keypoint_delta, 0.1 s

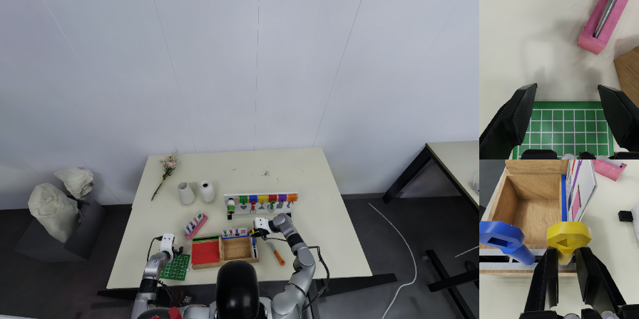R 28 988 382, -81 58 -9, -11 0 99, 13. L -337 1025 339, 8 80 60, 99 -1 -12, 63. Camera 1076, -2 76 65, 100 3 0

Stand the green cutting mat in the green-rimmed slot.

R500498500498500513501499486 L499526512499524462489525460
